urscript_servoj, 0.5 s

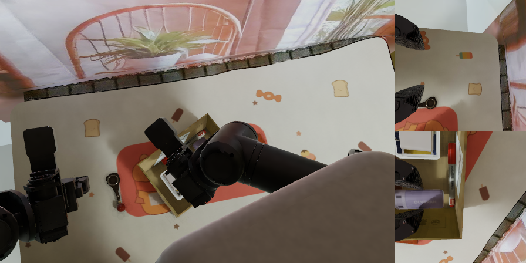R joints -27 -6 63 -77 -75 57 -73, 336 -14 64, 35 -21 -91, 42 -84 35, 35. L joints 6 57 -23 -119 94 45 64, 316 311 157, 34 17 -93, 0 -98 -18, 60. Camera 148 48 1028, 25 -5 -97, -19 -98 0
servoj([-0.4710, -0.1072, 1.1016, -1.3364, -1.3070, 0.9912, -1.2816]) # right
rq_move(159) # right
servoj([0.0977, 0.9926, -0.4074, -2.0802, 1.6491, 0.7791, 1.1196]) # left
rq_move(90) # left

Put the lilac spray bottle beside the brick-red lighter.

servoj([-0.4510, -0.2042, 1.0585, -1.5252, -1.3940, 1.0146, -1.2952]) # right
rq_move(177) # right
rq_move(89) # left
